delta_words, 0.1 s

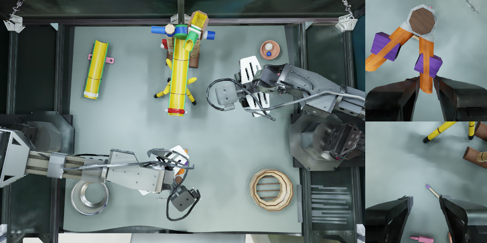R 168 701 143, -22 97 8, -26 -14 96, 37. L -57 717 -64, -2 100 3, -77 0 -64, 15. Camera 854, 0 100 7, 100 0 0

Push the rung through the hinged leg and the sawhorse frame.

R right 7 down 4 away 11 tipnear 4 cw 10 tipright 1 open 1 L right 0 tipaway 0 close 15
